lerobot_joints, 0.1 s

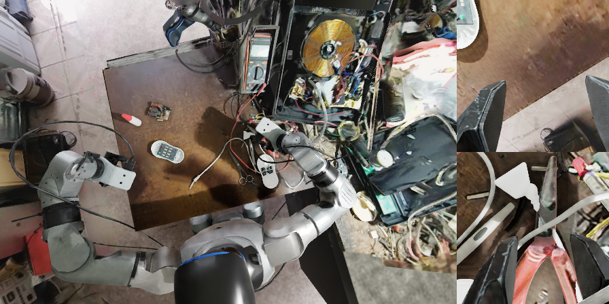R joints -26 -71 7 -23 54 74 29, 269 -205 32, 36 32 -88, 65 -76 -1, 36. L joints -121 76 -127 28 -37 -41 -87, 272 241 102, -12 -13 -98, -80 60 2, 54. Camera 199 -59 705, 8 -3 -100, -26 -96 1
{"right_j1.pos": -26.1, "right_j2.pos": -70.9, "right_j3.pos": 6.9, "right_j4.pos": -23.1, "right_j5.pos": 53.7, "right_j6.pos": 74.0, "right_j7.pos": 29.5, "right_grip.pos": 44, "left_j1.pos": -120.6, "left_j2.pos": 76.4, "left_j3.pos": -127.4, "left_j4.pos": 27.7, "left_j5.pos": -36.8, "left_j6.pos": -41.0, "left_j7.pos": -87.2, "left_grip.pos": 65}

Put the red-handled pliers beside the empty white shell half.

{"right_j1.pos": -27.0, "right_j2.pos": -69.4, "right_j3.pos": 8.1, "right_j4.pos": -22.6, "right_j5.pos": 53.2, "right_j6.pos": 73.6, "right_j7.pos": 28.2, "right_grip.pos": 44, "left_j1.pos": -120.6, "left_j2.pos": 76.4, "left_j3.pos": -127.4, "left_j4.pos": 27.7, "left_j5.pos": -36.8, "left_j6.pos": -41.0, "left_j7.pos": -87.2, "left_grip.pos": 66}
